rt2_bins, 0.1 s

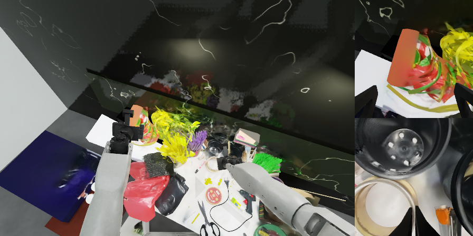R 534 -199 57, 42 7 -90, 16 -99 0, 4. L 601 285 344, 79 6 -61, -3 -99 -15, 89. Base. Camera 160 60 1056, 57 0 -82, 1 -100 0

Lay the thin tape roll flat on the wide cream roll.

0 126 127 124 128 129 128 255 128 128 128 128 128 128 2 128 128 128
